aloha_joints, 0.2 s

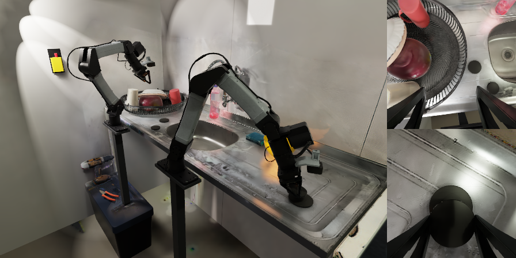R joints -58 110 68 -21 0 0, 229 -687 167, 23 -39 -89, -86 -52 0, 64. L joints 17 61 69 -69 11 19, 244 349 365, 51 -5 -86, -9 -100 0, 72. Camera -460 -996 664, 57 72 -39, 78 -62 0
[0.292, 1.072, 1.199, -1.196, 0.197, 0.331, 0.74, -1.019, 1.912, 1.184, -0.371, 0.009, 0.004, 0.65]

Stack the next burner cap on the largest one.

[0.292, 1.072, 1.199, -1.196, 0.197, 0.331, 0.74, -1.018, 1.972, 1.228, -0.351, 0.007, 0.002, 0.61]
